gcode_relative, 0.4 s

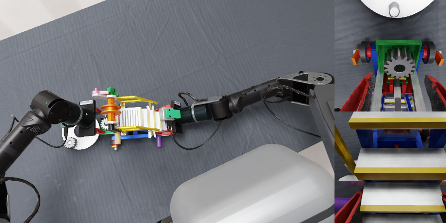R 385 19 50, 32 81 -50, 93 -37 0, 72. L 454 193 113, -9 -26 -96, 92 -38 1, 52. Camera 217 68 923, 21 -10 -97, -44 -90 0

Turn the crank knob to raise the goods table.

T1 G91 G1 X0.0 Y0.0 Z0.0 A0.0 B0.0 C0.0 S31.1
T2 G91 G1 X-0.7 Y4.4 Z19.6 A0.4 B-0.8 C-1.4 S52.5
